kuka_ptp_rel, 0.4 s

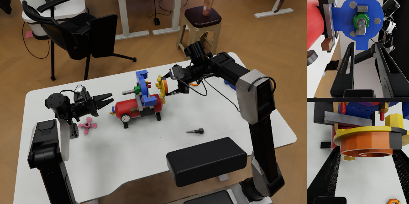R joints 18 128 -116 43 38 -68, 434 -84 166, 23 76 -61, 94 -2 34, 66. L joints -1 132 -65 -74 -80 -97, 435 147 171, 17 -99 1, 1 1 100, 27. Camera -51 109 805, 55 -16 -82, -27 -96 0

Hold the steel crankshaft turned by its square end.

R: PTP_REL {A1 1.54, A2 0.66, A3 -1.05, A4 -0.58, A5 -0.90, A6 1.46}
R: GRIP(24.1)
L: PTP_REL {A1 -1.42, A2 -0.04, A3 -0.68, A4 1.79, A5 1.39, A6 0.99}
L: GRIP(27.3)
